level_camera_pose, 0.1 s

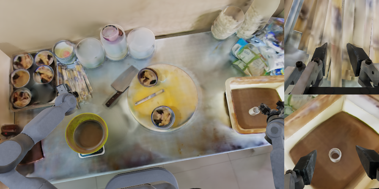R 645 1067 293, 37 77 53, 82 0 -57, 66. L -427 1251 427, -22 87 44, 89 0 45, 32. Camera 1280, 0 95 32, 100 0 0
R661767323537577553582500443066 L393813357478587544589500545032

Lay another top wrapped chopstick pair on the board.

R661767323537577553583499444066 L393813357477587544589501545030
